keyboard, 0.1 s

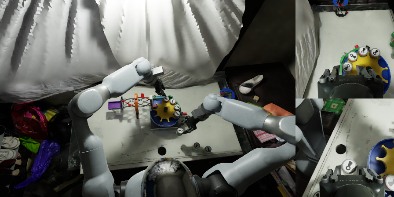R 198 1051 322, -46 86 -21, -42 0 91, 40. L 106 967 548, 48 88 3, 7 0 -100, 45. Camera 1230, 0 89 46, 100 0 0

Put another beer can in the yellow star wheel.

R> a5 r5 w10 e1 x40 L> x1
